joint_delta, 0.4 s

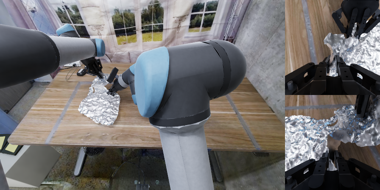R joints -162 -47 96 -168 -56 -53, 612 236 67, 21 66 -73, 97 -21 9, 12. L joints -180 -58 83 -115 -112 103, 679 290 142, -1 -38 -92, -97 21 -8, 10. Camera 31 22 658, 68 1 -73, 1 -100 0

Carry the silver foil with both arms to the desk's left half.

R504510496495499504488 L505507503494500509490
